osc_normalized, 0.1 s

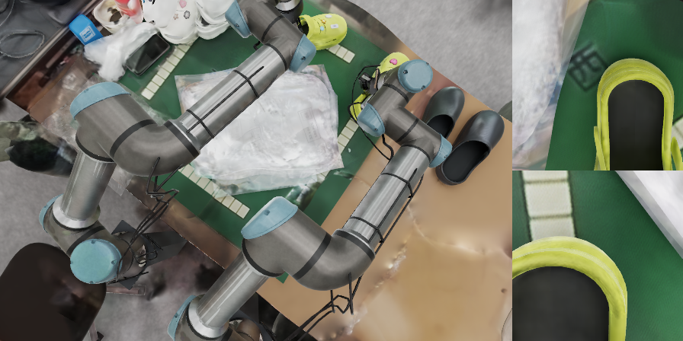R 876 -106 106, 19 18 -97, 7 98 20, 8. L 873 190 203, 24 -11 -96, 60 80 6, 87. Camera 325 -60 1138, 13 9 -99, 58 -81 0

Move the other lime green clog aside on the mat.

[-0.001, 0.000, -0.039, 0.000, 0.000, 0.000, 1.00, 0.000, 0.000, 0.000, 0.000, 0.000, 0.000, -0.99]
